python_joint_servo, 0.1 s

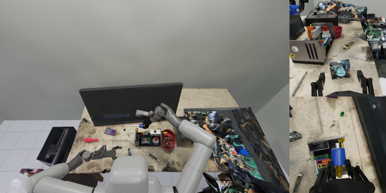R joints 120 32 -121 -83 71 33 50, 489 -49 211, 11 48 -87, 99 -13 5, 30. L joints -81 78 125 -103 -67 -35 -43, 320 136 83, 17 -97 -15, -99 -17 1, 71. Camera -82 -40 1149, 70 -2 -72, -2 -100 1
right.servo_j([2.089, 0.556, -2.111, -1.441, 1.239, 0.582, 0.874])
right.gripper.move(0.030)
left.servo_j([-1.407, 1.358, 2.190, -1.803, -1.174, -0.618, -0.755])
left.gripper.move(0.071)

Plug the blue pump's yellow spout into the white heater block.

right.servo_j([2.035, 0.505, -2.154, -1.331, 1.171, 0.487, 0.958])
right.gripper.move(0.000)
left.gripper.move(0.072)
